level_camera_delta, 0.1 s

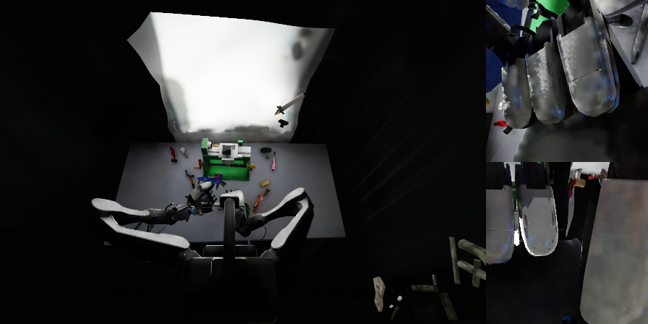R -35 1286 475, -55 83 6, 6 11 -99, 28, tips 39 101 69, 43 46 74, 26 76 4, 40 74 -8, 53 73 -26. L -121 1048 495, 18 -28 94, 36 91 21, 16, tips 37 -94 69, 36 -51 71, 20 -73 12, 33 -72 -2, 47 -71 -16. Camera 1301, 2 86 51, 100 -2 0

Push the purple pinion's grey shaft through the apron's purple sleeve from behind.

R504507500499500498472t500490497i500509497m500500500 L500500500500500500484
